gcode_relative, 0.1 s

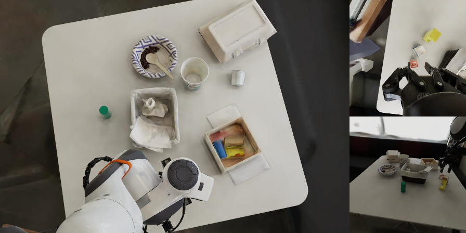R 348 -188 77, 1 5 -100, 76 65 4, 54. Camera 249 -211 1311, 23 6 -97, 25 -97 0

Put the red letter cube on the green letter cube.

G91 G1 X0.8 Y-1.7 Z-2.2 A-0.6 B-0.2 C2.3 S53.7
